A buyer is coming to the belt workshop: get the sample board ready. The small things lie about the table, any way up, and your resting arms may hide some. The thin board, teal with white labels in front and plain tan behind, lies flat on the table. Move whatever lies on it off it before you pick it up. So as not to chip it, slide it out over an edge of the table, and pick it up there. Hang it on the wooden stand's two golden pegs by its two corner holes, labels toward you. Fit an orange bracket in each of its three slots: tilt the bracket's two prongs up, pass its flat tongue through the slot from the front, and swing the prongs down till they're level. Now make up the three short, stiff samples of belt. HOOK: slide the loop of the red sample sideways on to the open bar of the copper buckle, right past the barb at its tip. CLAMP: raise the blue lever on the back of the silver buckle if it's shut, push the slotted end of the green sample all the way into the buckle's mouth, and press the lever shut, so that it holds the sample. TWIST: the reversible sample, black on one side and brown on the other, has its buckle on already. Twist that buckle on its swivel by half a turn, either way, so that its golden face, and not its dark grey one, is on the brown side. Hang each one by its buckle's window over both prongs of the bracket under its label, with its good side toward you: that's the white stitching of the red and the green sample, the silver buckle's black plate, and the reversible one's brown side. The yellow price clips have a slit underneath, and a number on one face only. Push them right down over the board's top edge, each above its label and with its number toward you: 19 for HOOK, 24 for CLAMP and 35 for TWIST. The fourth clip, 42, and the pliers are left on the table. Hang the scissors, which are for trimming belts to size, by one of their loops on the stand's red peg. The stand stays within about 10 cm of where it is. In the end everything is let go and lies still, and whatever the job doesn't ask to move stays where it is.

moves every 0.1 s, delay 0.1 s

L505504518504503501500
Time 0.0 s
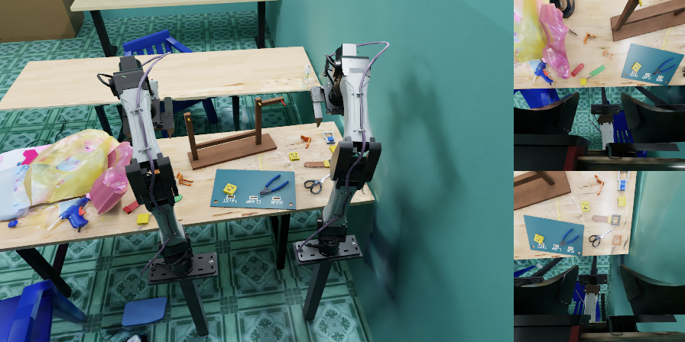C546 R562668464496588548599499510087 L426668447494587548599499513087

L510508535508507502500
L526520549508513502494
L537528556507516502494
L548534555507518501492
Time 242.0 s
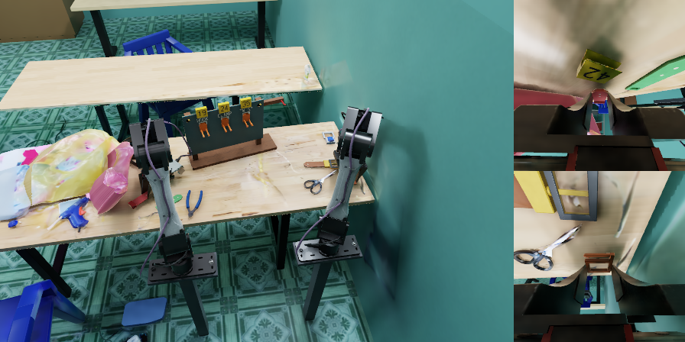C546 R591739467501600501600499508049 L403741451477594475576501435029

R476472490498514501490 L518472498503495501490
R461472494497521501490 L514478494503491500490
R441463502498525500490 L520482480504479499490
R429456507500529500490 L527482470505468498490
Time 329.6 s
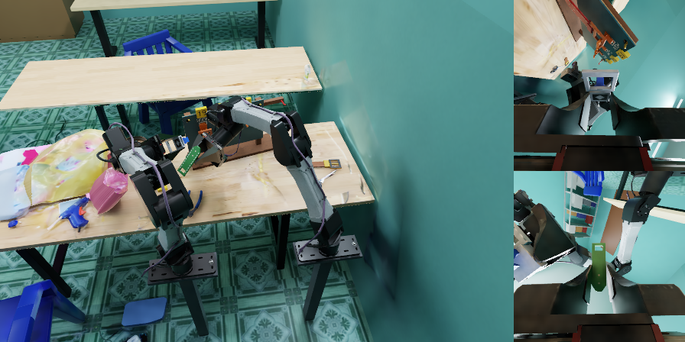C546 R453681434433530432574522436029 L441688458554537575461431561038

R516487529498519495490 L521571490466496486490
R514505541512519499490 L515552490474496491490
R514526547523517503490 L508531493484497495490
R515538549530515506490 L506522495489498497490
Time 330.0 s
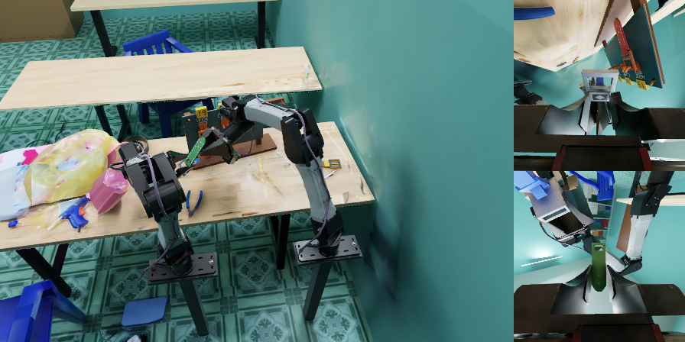C546 R457682444424532444562512423029 L446705456558549565452456576038

R515530539527511505490 L506519495490499497490
R514516530523509504490 L507518495491499497490
R509498516518505504490 L507518495492500497490
R506493505513502503490 L507517494492500497490
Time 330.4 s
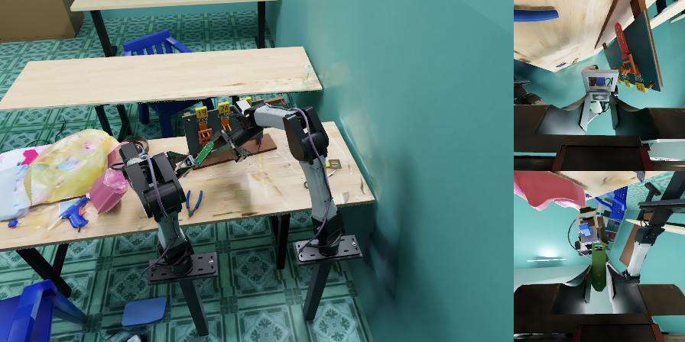C546 R461696457418539459552526419029 L446706456558550565450459576038

R505489499510501502490 L505514496494500498490
R505487497508500502490 L502508497496500499490
R505487496507500502490 L501504499
R505487496507500502490 L501502499
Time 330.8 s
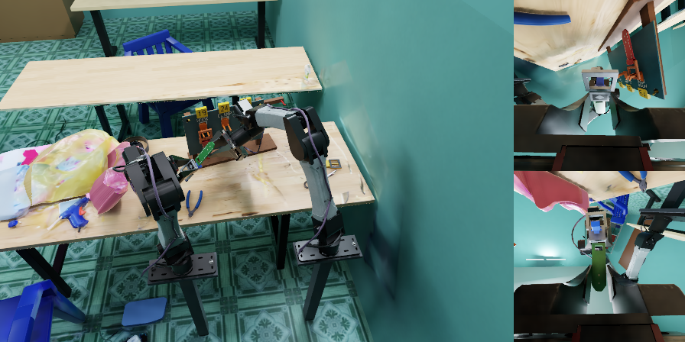C546 R461697458417541462551529419029 L448709455559552562450464578038

R505487496506500502490
R504488498505500502490
R502492499503500501490
R501499500
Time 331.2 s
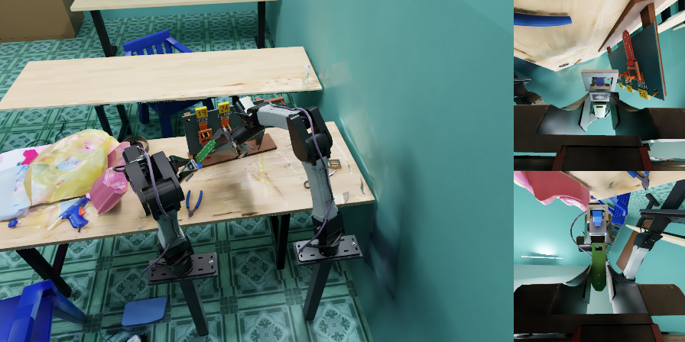C546 R462693457416541464551535421029 L448710455559553562450464579038

R501503501
R500503500
R500502500
R500502500
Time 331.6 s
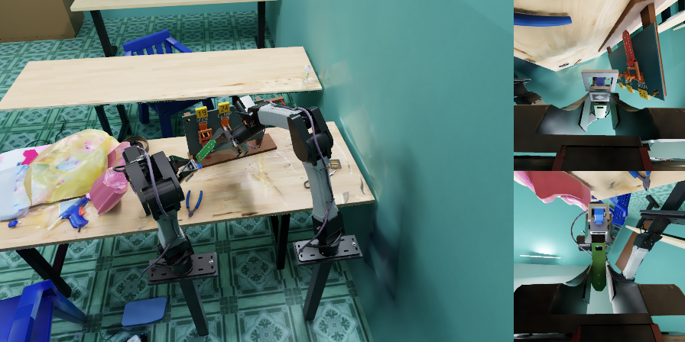C546 R462693457416541464551536422029 L448710455559553561450464579038

R500502500
R500502500
R500502500
R500502500
R500502500
L501499500500499499490
L501497500
L503492500
L504485501503499501490
L505483501503500501490
L505484501503500501490
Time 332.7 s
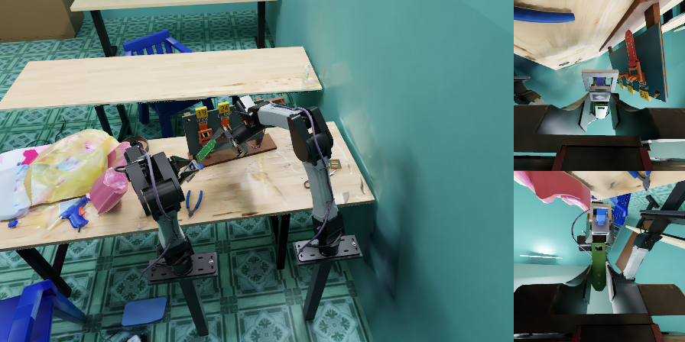C546 R462693457416541464551536422029 L449709455560552561449466579038

L503488502
L501490502
L499490503
L498490503503499502490
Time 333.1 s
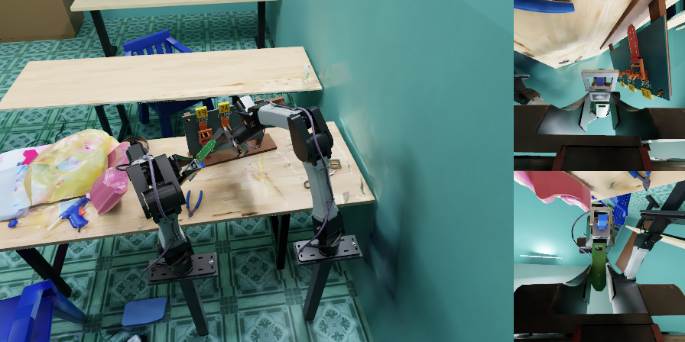C546 R462693457416541464551536422029 L451708455560552560449467580038

L498490503503499502490
L498491503503499502490
L498491502503499502490
L499494503
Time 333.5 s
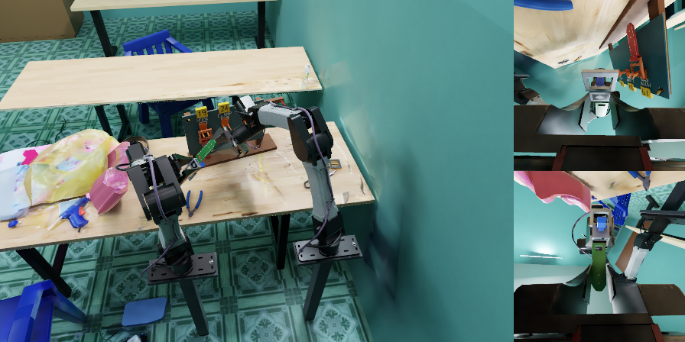C546 R462693457416541464551536422029 L451707455560552561449466579038

L499496502
L499497502
L499498502
L499498501
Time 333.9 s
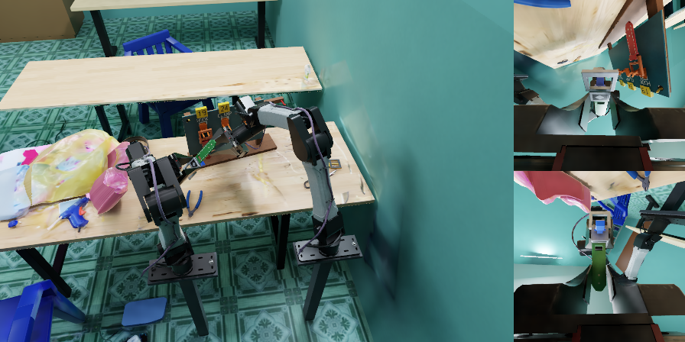C546 R462693457416541464551535421029 L451706455559552562449465578038

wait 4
L500500500499500500490
L502499500
L503498500
L504497500
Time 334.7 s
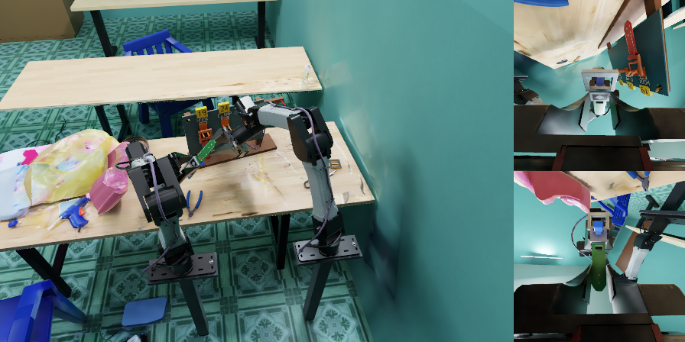C546 R462693457416541464551535421029 L451706455559552562449465578038

L505497500
L504497500
L503498500
hold
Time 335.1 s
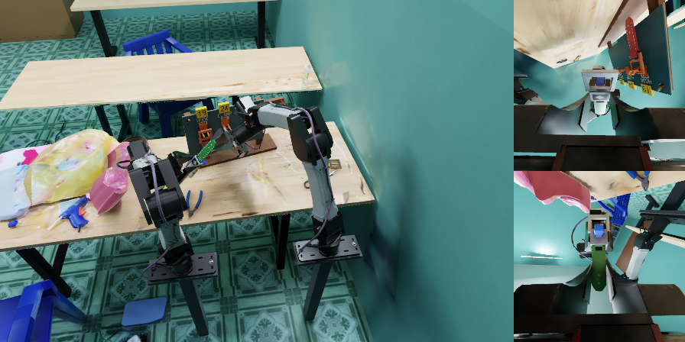C546 R462693457416541464551535421029 L452705455559552562449465578038

hold
hold
hold
L501500500499500499490
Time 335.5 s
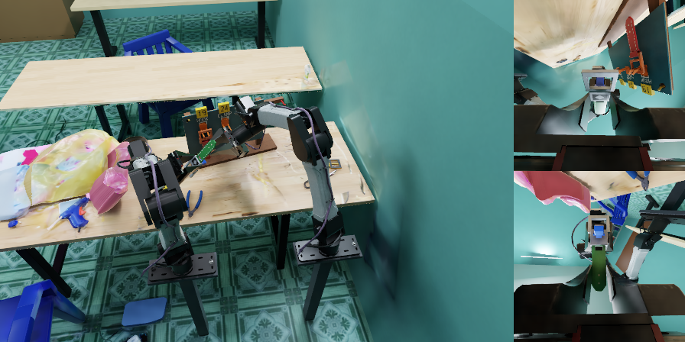C546 R462693457416541464551535421029 L452704455559552562449465578038

hold
L502498500
L504496500
L505494500
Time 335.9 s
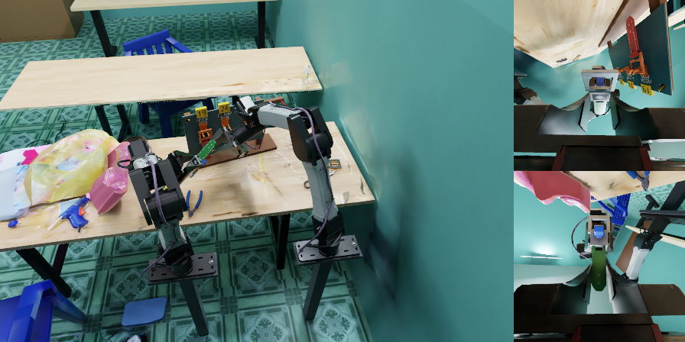C546 R462693457416541464551535421029 L452704455559552561449466579038

L506493500
L506493500
L506493500
L505493500
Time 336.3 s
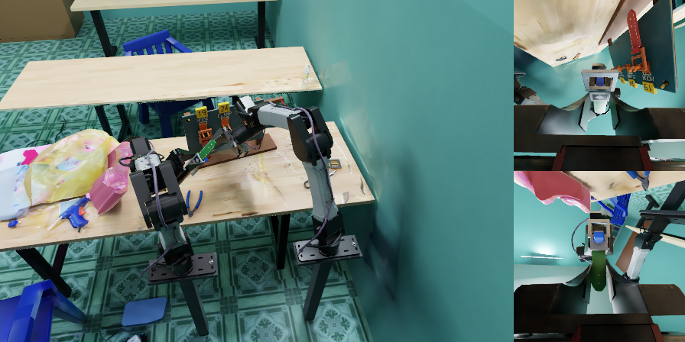C546 R462693457416541464551535421029 L454702455559552561449465579038

L505493499
L504495499
L503497500
L502498500
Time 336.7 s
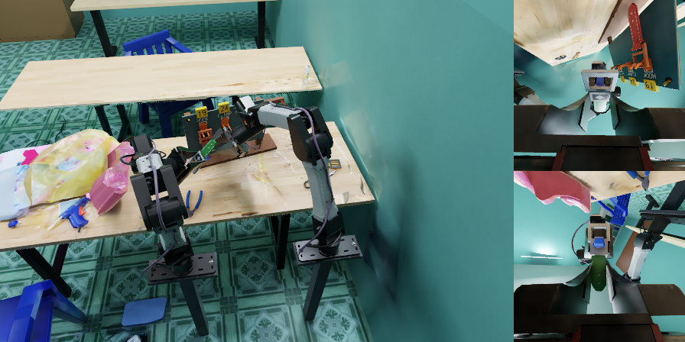C546 R462693457416541464551535421029 L456700455559553562449465579038

L502498499
L502498499
L502498499
L502498499
L502498499
L502498499
L502498499
L501498499
L501498500
L501498500
L501498500
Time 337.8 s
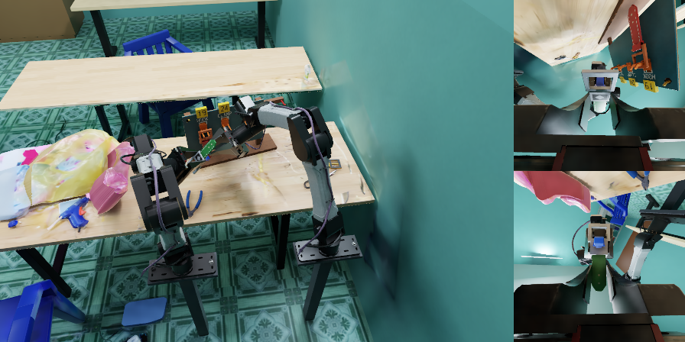C546 R462693457416541464551535421029 L456700455558553561448466579038

L501498500
R502501496500499500514
R503502493499498499514
R510502503498499499512 L501499500501501500490
R516502513497501499500
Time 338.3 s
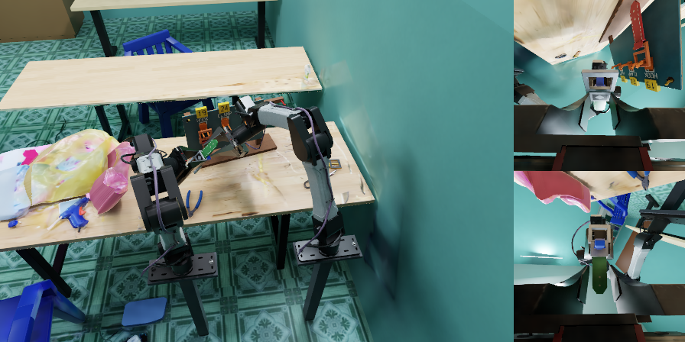C546 R462693457416541464551535421042 L456699455560552561449467579038

R516498513500502501500 L499500500501500501490
R513494506502502503500 L500499499502501501490
R511488496503500508500 L505491496507506500490
R512484491503499512500 L511483493511510499490
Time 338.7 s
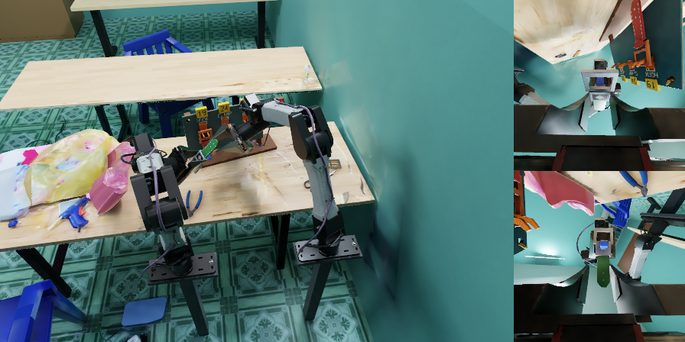C546 R466694462415542467549535420043 L457699455560552561449466579038

R518480491505500514500 L514477491514512499490
R522473495509502516500 L515474490516512500490
R524469497512503517500 L516473489516512500490
R523470497513502517500 L515473489516511500490
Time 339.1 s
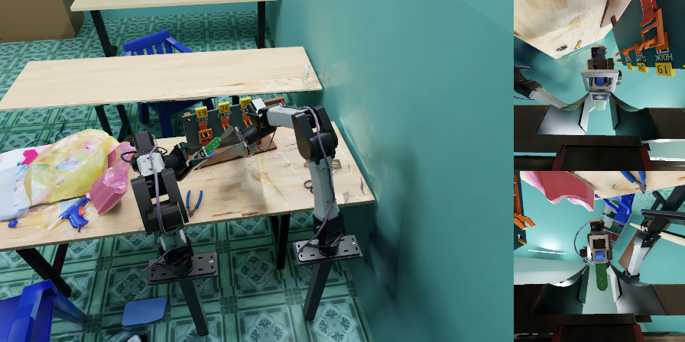C546 R471694461412535468544538419043 L461692453567543560457457579038

R519470497513502517490 L515473490516511500490
R517471496513501517490 L514473491516511500490
R513471495513501516493 L514471493518511501490
R510470495514501515500 L513469495520511501490
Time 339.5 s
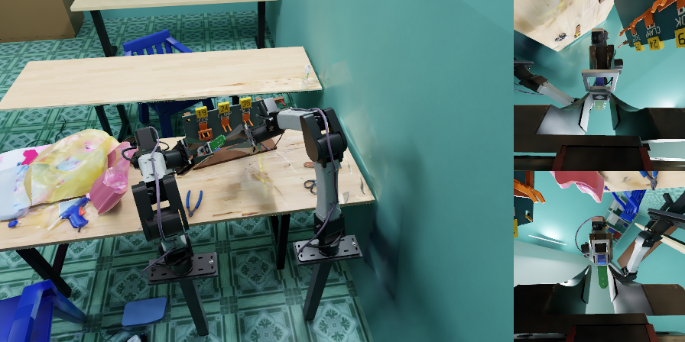C546 R477690462407525474536550421033 L466684450574534557465447577038

R506471494515501514500 L512471496518509501490
R503473493514501512500 L511474496516508502490
R502476493514500511500 L509480497513506502490
R501479493514499509500 L507484499511504503490
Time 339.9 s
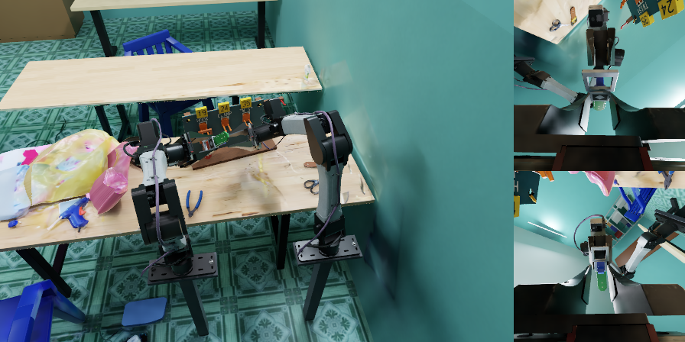C546 R478686461404518478529559425033 L470676448580527554472437573038

R501482492512499507500 L504491501509502503490
R502484491510499506500 L502494502507501503490
R502486491507499505500 L500497503506500502490
R503487491506499504500 L499497504506500502490
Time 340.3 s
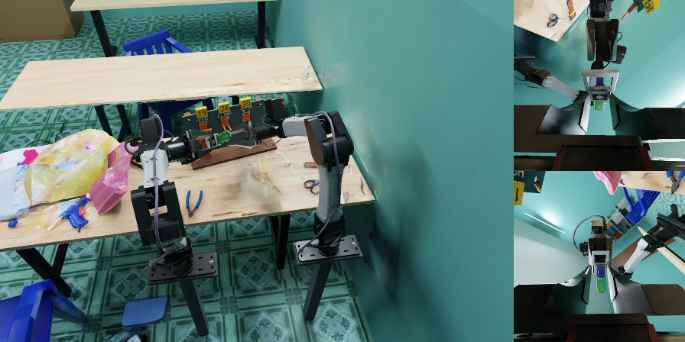C546 R478684462403515479526565429033 L472673447581525552474435571038

R502487491505499503500 L499498504506500502490
R503488490505499503500 L499498504505500502490
R502489492504499503500 L499499503505500502490
R501493496503499502500 L499500502503500502490
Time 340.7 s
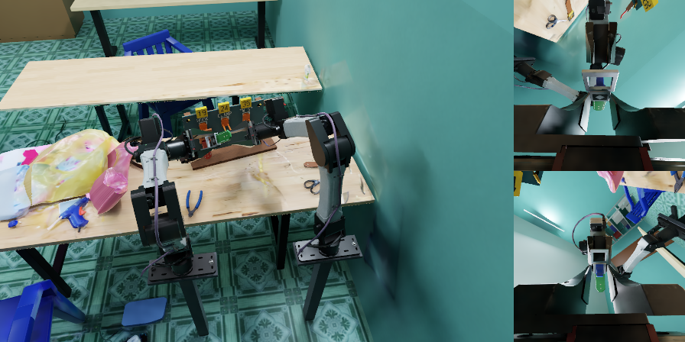C546 R478682461403514479525568431033 L472673448581524553475432569038

R500498499 L499500502
hold
hold
R500502500 L499502501
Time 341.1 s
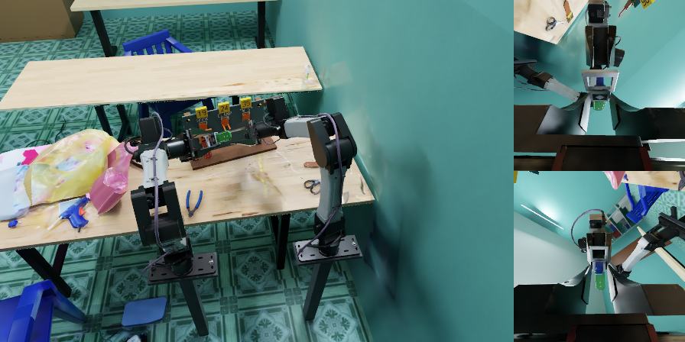C546 R478681460403513479524570432033 L472672448581524553477430567038

L499502501
L499502501
L499502501
L499502501
L499503501
L499502501
L500502501
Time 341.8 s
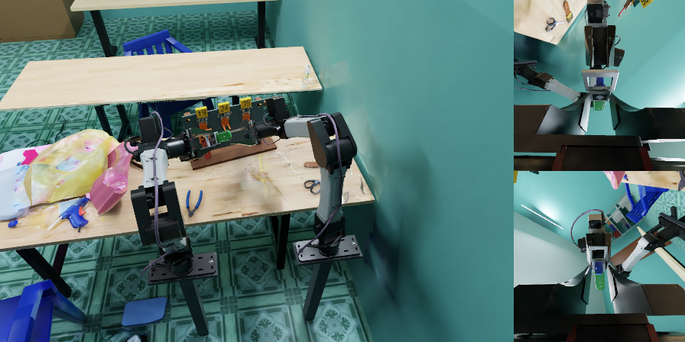C546 R478681460403513479524570432033 L472672448581524553477429567038

hold
hold
R499500503500502500475
R498499506500503500475
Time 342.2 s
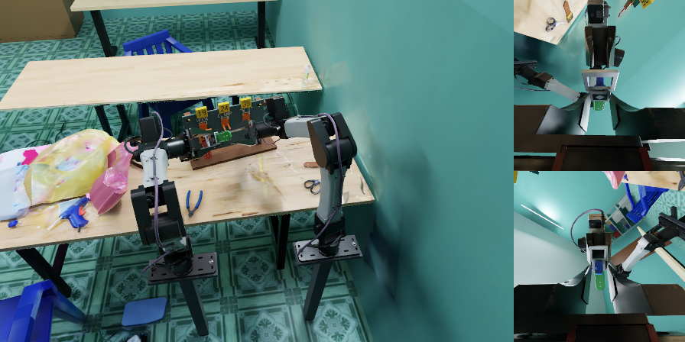C546 R478681460403513479524570432027 L472672448581524553477430567038

R489499500501503499486
R480498493502504498500
R482495489501503498500
R489489488501503499500
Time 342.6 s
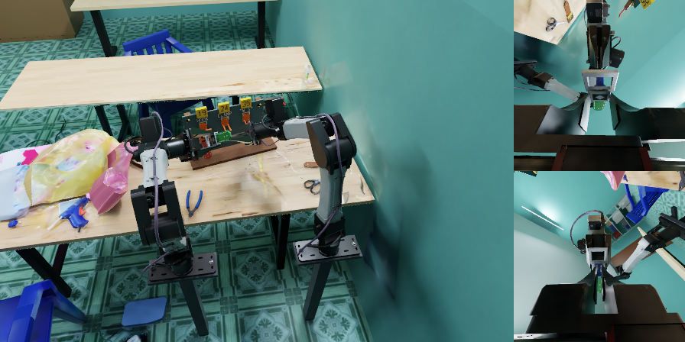C546 R476682458403514479525568431006 L472672448581524553477430567038

R500482493502504500500
R505480495502505500500
R502483493501504500500
R500485490500502500500
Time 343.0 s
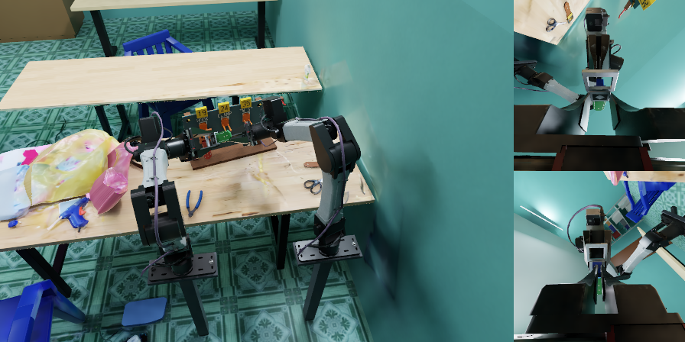C546 R475678454403514480524570432006 L472672448581524553476430568038

R498486489
R496485487499500501500
R496486487500499501500
R497485489
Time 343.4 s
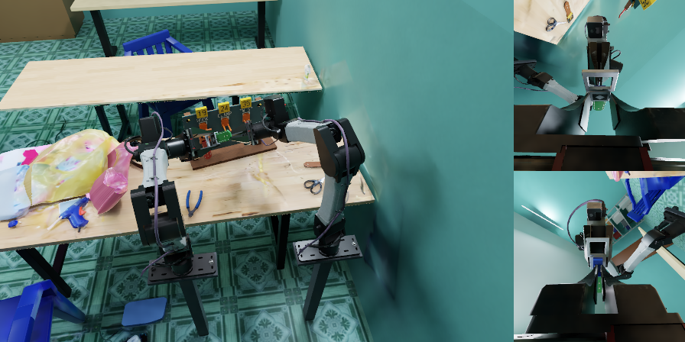C546 R476675452403514480523570432006 L472672448581524553476430568038

R498488492
R498489493
R498490493
R498490493
